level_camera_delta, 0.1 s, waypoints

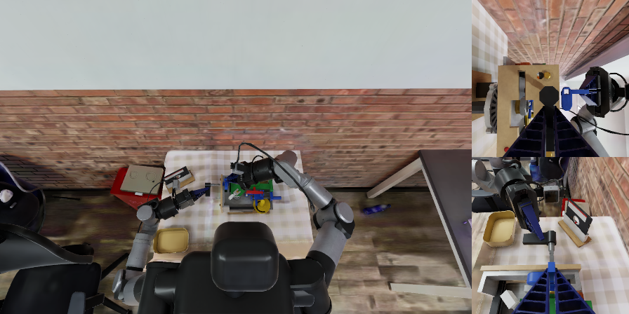R -37 992 383, -84 54 -1, -2 -1 100, 8. L -132 1059 364, 86 0 51, 0 -100 1, 10. Camera 1296, 0 89 45, 100 0 0

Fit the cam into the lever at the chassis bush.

R500504501500500500492 L500500500500501500490
